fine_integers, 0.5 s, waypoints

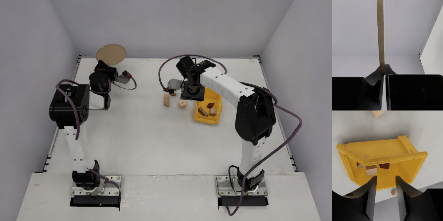R 382 -146 124, 25 -5 -97, 96 -10 26, 31. L 562 340 159, 100 -1 -2, -2 0 -100, 5. Camera -115 15 870, 49 0 -87, 0 -100 0
38228,-14640,12415,21756,19593,2337,3149,56224,34018,15909,-12193,12330,-12085,457

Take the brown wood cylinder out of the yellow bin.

37240,-16212,13325,26835,15880,5557,3166,56224,34011,15880,-12198,12341,-12084,0
